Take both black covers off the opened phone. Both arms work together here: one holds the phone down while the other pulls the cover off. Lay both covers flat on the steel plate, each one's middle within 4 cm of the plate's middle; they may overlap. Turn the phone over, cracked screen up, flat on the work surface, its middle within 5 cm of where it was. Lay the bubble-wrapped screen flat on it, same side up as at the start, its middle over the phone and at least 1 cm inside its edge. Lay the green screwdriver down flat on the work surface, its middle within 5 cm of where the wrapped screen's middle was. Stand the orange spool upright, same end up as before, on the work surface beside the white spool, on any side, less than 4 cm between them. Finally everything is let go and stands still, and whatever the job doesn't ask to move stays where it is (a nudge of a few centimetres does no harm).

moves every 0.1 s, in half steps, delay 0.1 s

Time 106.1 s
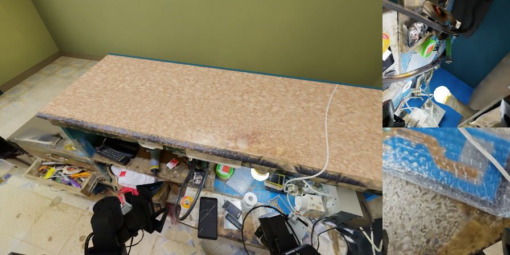C548 R573685282536585538572501431098 L476647306560537571486417555092

R522500487503480497500
R525504483501482496500
R525506481501482496500
R523506481499482496500
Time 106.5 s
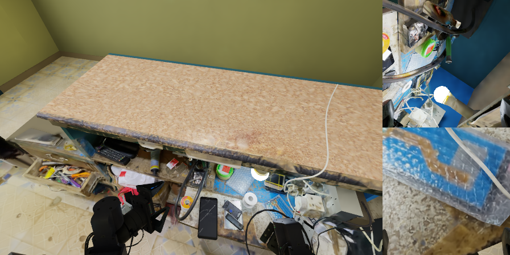C548 R577685280532585543577503436098 L476647306560537571486417555092

R518506484499482496500
R515506487499482496500
R514508487499484496500
R514506487500486498500
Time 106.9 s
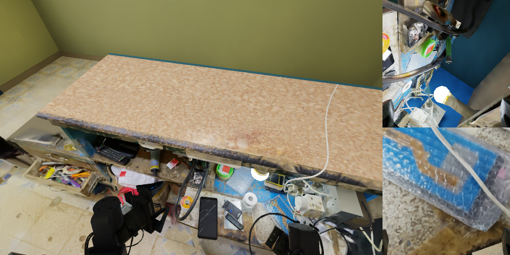C548 R580685278529584545580504440098 L476647306560537571486417555092

R514506487500486498500
R509506490501488496500
R504506493501490496500
R501504496501494496500
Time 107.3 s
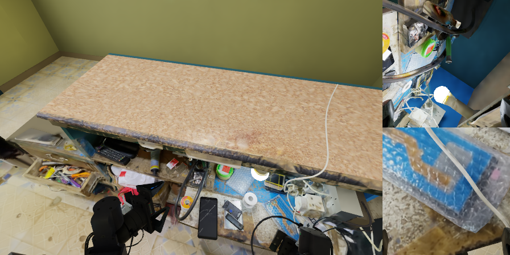C548 R582685276526585546583505445098 L476647306560537571486417555092

R505502497
R505502495
R505502495
R505502495
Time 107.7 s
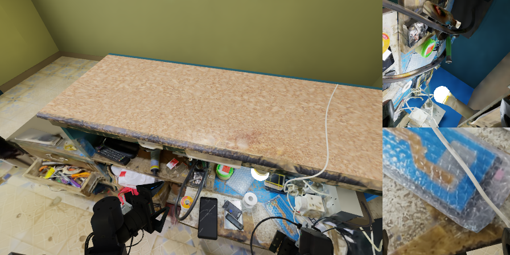C548 R581685276525585547585505447098 L476647306560537571486417555092

R507502498
R507500498
R504500499
hold
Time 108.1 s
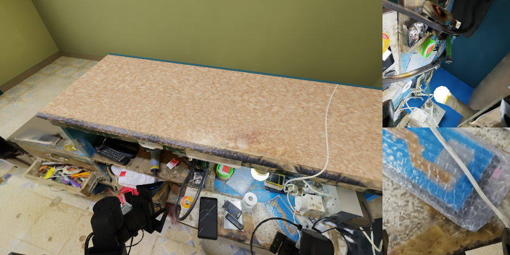C548 R582686276525584547584504447098 L476647306560537571486417555092

hold
R504508501
R505518503
R507526504
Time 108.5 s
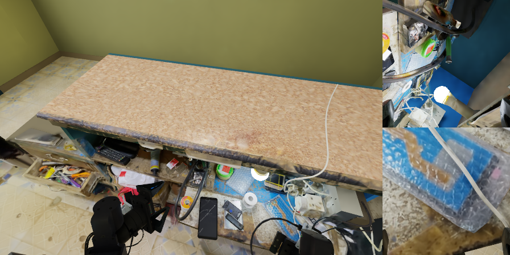C548 R582686276526584547584504446098 L476647306560537571486417555092

R508530500
R500524500
R492512506497496503500
R489504512
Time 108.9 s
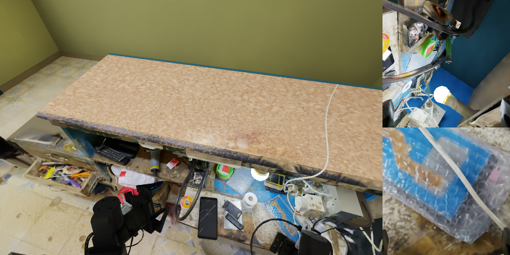C548 R584690276528584547583503445098 L476647306560537571486417555092

R488502514
R481502510500494502500
R474498506500494502500
R470498503501494502500
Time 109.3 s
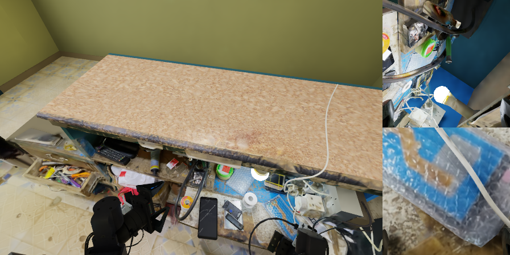C548 R582691278526584547586503448098 L476647306560537571486417555092

R471496501501494502500
R469496501501494502500
R469498499501494502500
R469498501503496503500
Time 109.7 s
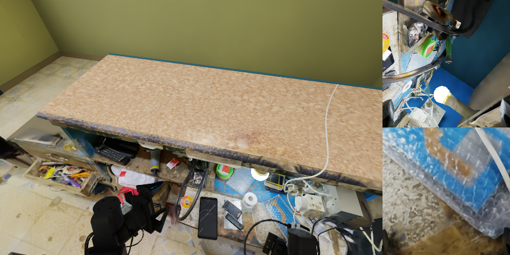C548 R577691277523584548589502454098 L476647306560537571486417555092

R469496501503496505500
R469498499501496504500
R471498501501496502500
R472496504501496502500
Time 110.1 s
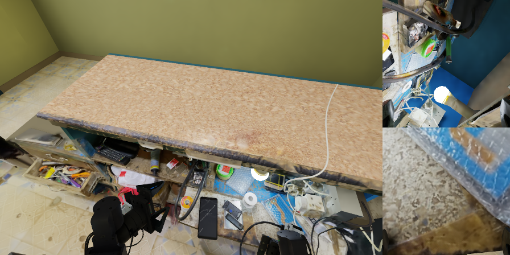C548 R572691277520585550591502460098 L476647306560537571486417555092

R473496502501496502500
R473496502500496500500
R470496503500494500500
R470496505500496502500
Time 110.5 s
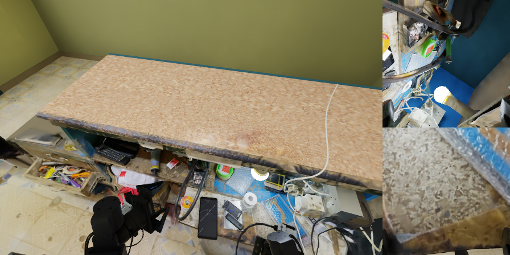C548 R567691277517584552594503466098 L476647306560537571486417555092

R465494508501496506500
R465494510501494506500
R467494508500494508500
R467494508500494508500
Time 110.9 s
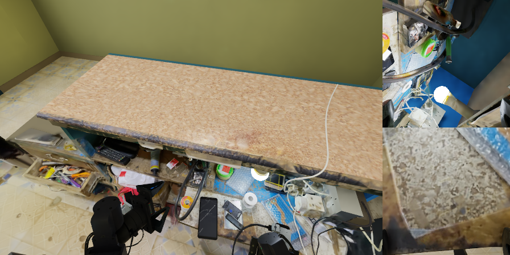C548 R564691278516584552595500470098 L476647306560537571486417555092

R467494508498494508500
R467494508498492508500
R467494508498492508500
R469494507498492508500
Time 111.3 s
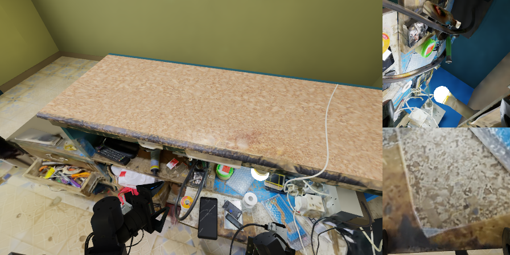C548 R561691279515584553596500473098 L476647306560537571486417555092

R474494506498494508500
R478494505498496508500
R478494505498496508500
R481494503498498508500
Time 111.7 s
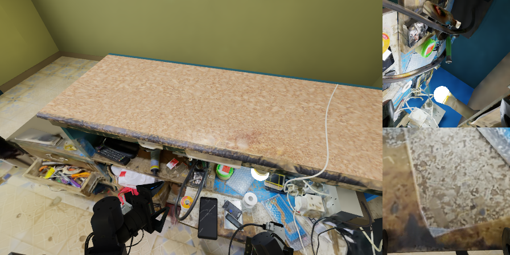C548 R560691279514584553597500474098 L476647306560537571486417555092

R481494503498498508500
R484494504501498506500
R488494505501500506500
R491494504
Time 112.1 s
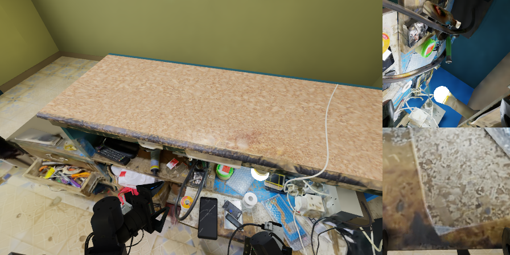C548 R559691279512584552597501475098 L476647306560537571486417555092

R495494505
R497496503
hold
R501498502
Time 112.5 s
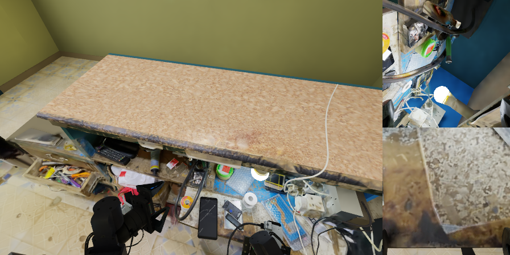C548 R557691279510585552597504476098 L476647306560537571486417555092

R503498503
R503498503
hold
R504498501
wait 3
R502480507506500499500
R501460511510500502500
R503452511508500502500
R506452510506500501500
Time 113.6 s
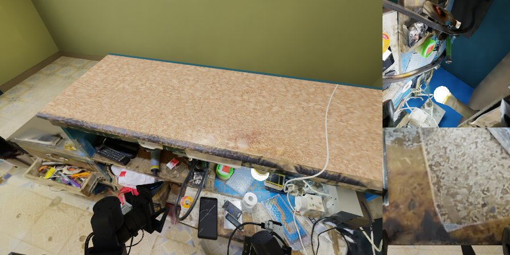C548 R557689279509585553597504476098 L476647306560537571486417555092

R520470511507498498500
R532486514512494495500
R537496515512490493500
R539508510507486489500
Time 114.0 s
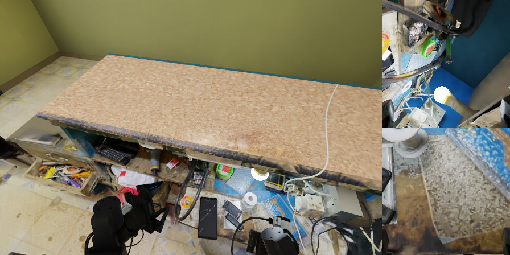C548 R561680283510579561596508473098 L476647306560537571486417555092

R539524499501484488500
R533528500500480490500
R529528501500480492500
R523530499499478494500
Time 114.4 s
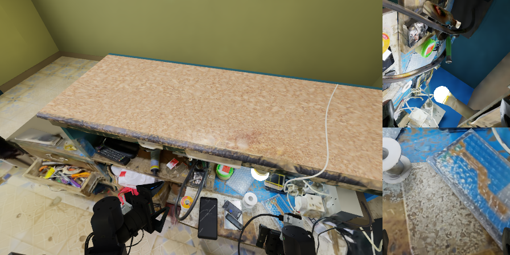C548 R569678286514574566596506473098 L476647306560537571486417555092

R519534497497478495500
R517536498497478497500
R515534498498478500500
R514536495500480502500
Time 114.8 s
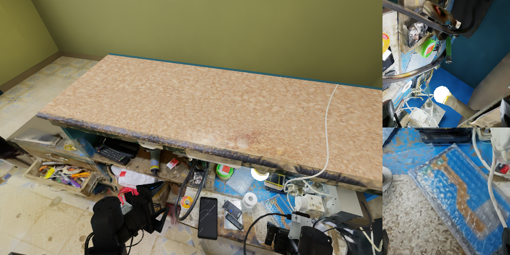C548 R578678289517569570597502475098 L476647306560537571486417555092

R514534495501480504500
R511534497502482507500
R511534497501482511500
R509534496503482511500
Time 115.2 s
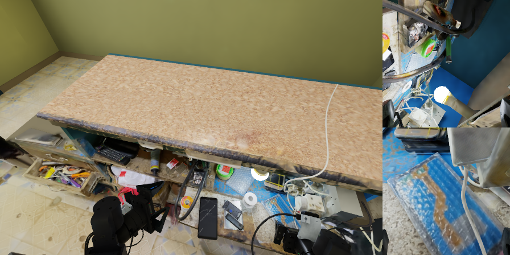C548 R585679290518566573597501476098 L476647306560537571486417555092

R505532495505482514500
R498528493505484514500
R494526492504484516500
R497522495507486514500
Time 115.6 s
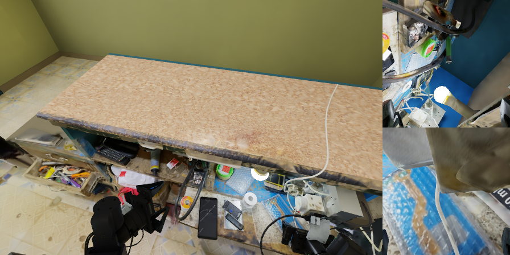C548 R592681290515565575597504477098 L476647306560537571486417555092

R499518498507488514500
R496512499507490512500
R496506501508490510500
R502502500508494508500
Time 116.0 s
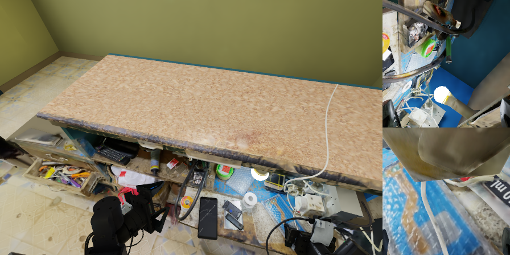C548 R594684289510565576597509479098 L476647306560537571486417555092

R508500500506498508500
R516498500506502508500
R518498500504504507500
R518496500503508505500
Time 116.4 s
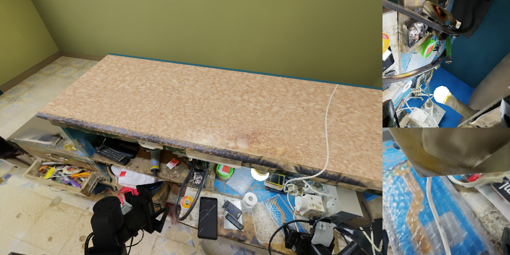C548 R593685290502562579598513486098 L476647306560537571486417555092

R521496499501510504500
R521496497499512504500
R521496497499512504500
R523494497500514502500
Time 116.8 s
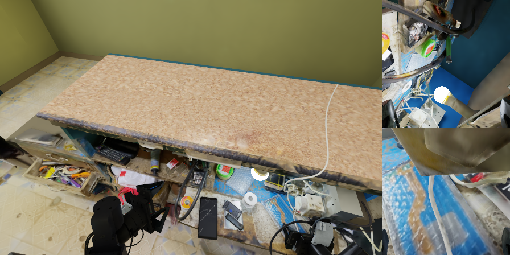C548 R593685290501561579598514488098 L476647306560537571486417555092

R521496499500514502500
R521496497500514502500
R521496497499514504500
R521496497499514504500
R521496497500514502500
R521496497500514502500
R521496497499514504500
R521496497499514504500
R515496489500512502500
R511496482500512502500
R512496476500510502500
R506500477
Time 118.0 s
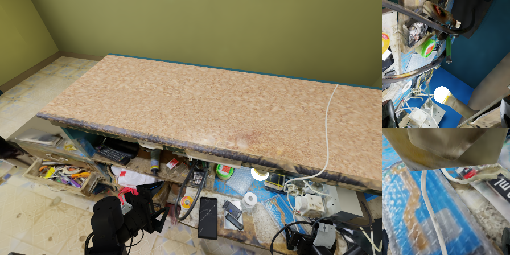C548 R595685288504562578597514483098 L476647306560537571486417555092

R504504484500494500500
R506500493503486497500
R500498500505484497500
R489504501506484499500
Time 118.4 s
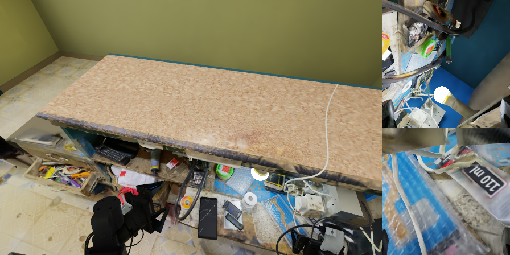C548 R599686284508564576597514478098 L476647306560537571486417555092

R484508504506486501500
R484510504506488501500
R484508506508488500500
R483512504508490502500
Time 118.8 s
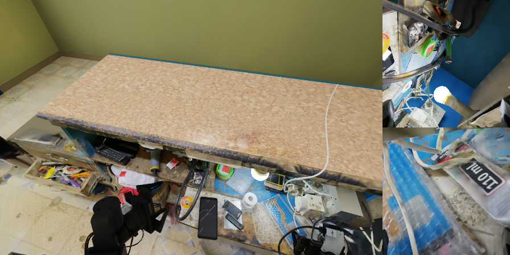C548 R600688284507564576597513480098 L476647306560537571486417555092

R477516503507490504500
R471514501504490507500
R466512498504490509500
R466510498504490507500
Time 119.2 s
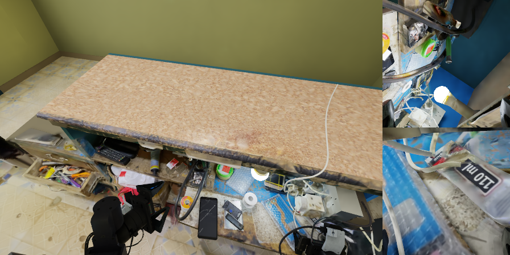C548 R602688285508563577598511481098 L476647306560537571486417555092

R466510498504490507500
R466510498504492507500
R466510498504492509500
R469508499502492507500
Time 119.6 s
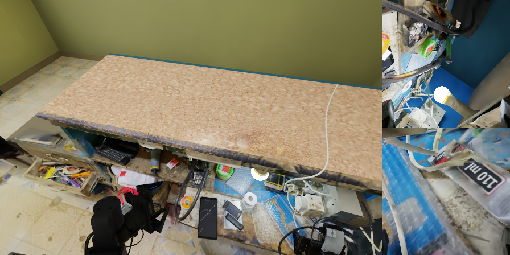C548 R602689285507563577598511482098 L476647306560537571486417555092

R482504500503494505500
R488504499
R492504500
R494504499
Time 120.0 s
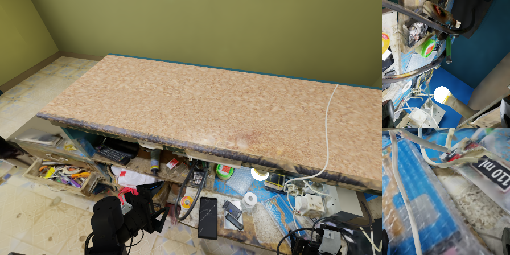C548 R598689285503562579598514486098 L476647306560537571486417555092

R497504497
R499504498
R499504498
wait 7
R490494500496496499500
R484486500495490497500
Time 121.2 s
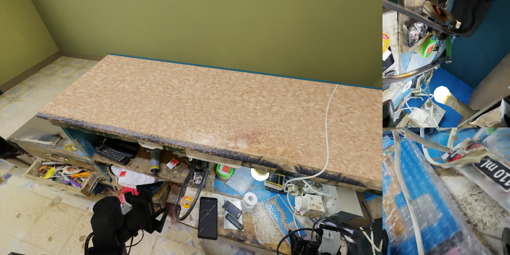C548 R598689285502561579598514486098 L476647306560537571486417555092

R477486501493484494500
R474488504492480490500
R478488507490482489500
R480488507490486489500
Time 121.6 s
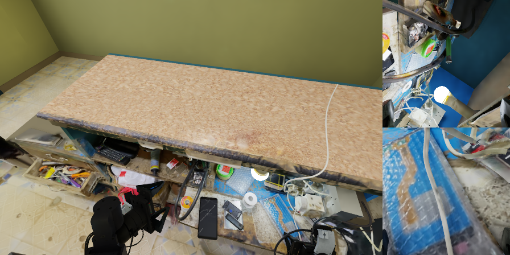C548 R592689284495565576598516492098 L476647306560537571486417555092

R486490507488488491500
R488490507488492491500
R486494505489496493500
R484498504488500497500
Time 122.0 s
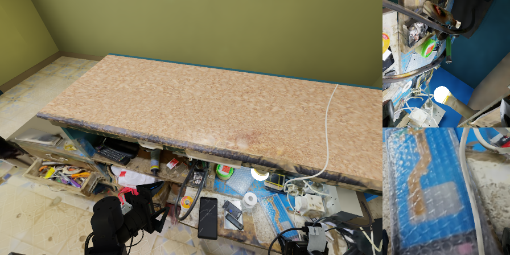C548 R586689283491570571599515499098 L476647306560537571486417555092

R484498504490502498500
R483498502490504500500
R481498502490504500500
R479500503492506500500
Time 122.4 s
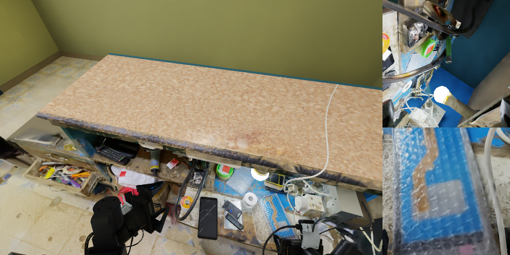C548 R583689284490573567599514499098 L476647306560537571486417555092

R479500503492506500500
R479500501491506502500
R485498502493506502500
R489496503494506501500
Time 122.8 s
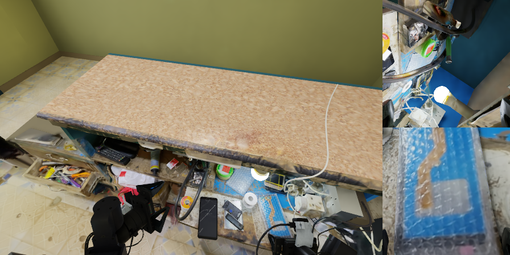C548 R579689284491576564599514498098 L476647306560537571486417555092

R487498503494504501500
R485496502496504501500
R485496502496504501500
R485496502
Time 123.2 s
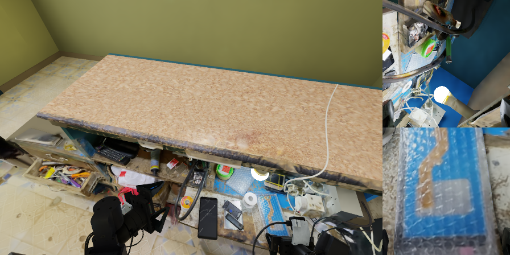C548 R576690284492578561599513497098 L476647306560537571486417555092

R491496502
R495496503
R498498501
R498498501
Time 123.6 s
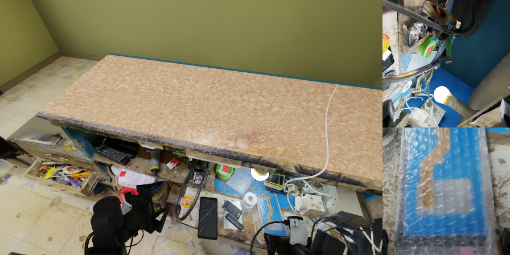C548 R575689284492579561599513495098 L476647306560537571486417555092

R498498501
R498498501
R498498501
R498498501
R498498501
